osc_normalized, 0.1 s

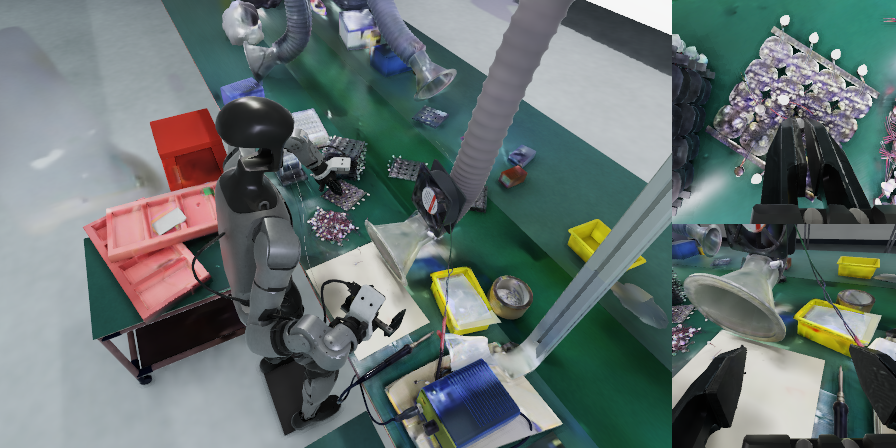R 171 -279 162, 89 39 -25, 39 -92 -3, 80. L 294 194 17, 47 -29 -83, -51 -86 1, 6. Camera -109 -632 892, 28 60 -74, 90 -43 0

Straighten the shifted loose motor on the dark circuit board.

[0.000, 0.000, 0.000, 0.000, 0.000, 0.000, -1.00, 0.000, 0.000, 0.000, 0.014, 0.001, 0.005, 0.52]
